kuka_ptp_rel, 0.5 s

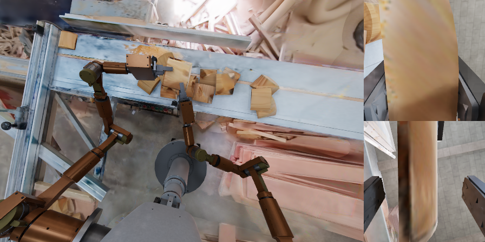R joints 140 -98 -132 -95 -44 55 -20, 608 50 236, 93 34 13, -6 -21 98, 50. L joints 36 100 -102 -88 -61 83 -43, 664 110 250, 20 -96 -21, 0 -21 98, 27. Base. Head 12 46. Camera 468 -28 762, 0 8 -100, 20 -98 -8

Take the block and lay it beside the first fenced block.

R: PTP_REL {A1 1.01, A2 0.56, A3 -1.00, A4 -4.81, A5 2.55, A6 4.55, A7 -3.01}
R: GRIP(83.8)
L: PTP_REL {A1 -0.56, A2 -3.14, A3 2.51, A4 -1.58, A5 -2.52, A6 -0.95, A7 -3.52}
L: GRIP(19.0)
